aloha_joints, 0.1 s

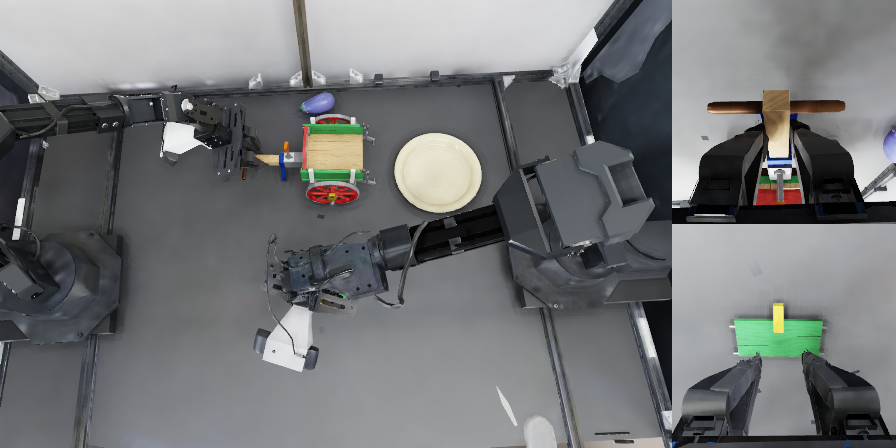R joints 7 28 -7 -1 69 -63, -51 4 79, 1 0 -100, 34 94 1, 31. L joints 40 14 28 -36 34 -107, 225 99 54, -3 -46 -89, 100 -7 0, 15. Camera -162 -30 810, 31 -1 -95, -6 -100 -1
[0.698, 0.238, 0.480, -0.630, 0.593, -1.876, 0.25, 0.120, 0.493, -0.116, -0.014, 1.199, -1.099, 0.50]

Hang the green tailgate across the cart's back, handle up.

[0.698, 0.238, 0.480, -0.630, 0.593, -1.876, 0.00, 0.129, 0.516, -0.105, -0.005, 1.170, -1.084, 0.52]
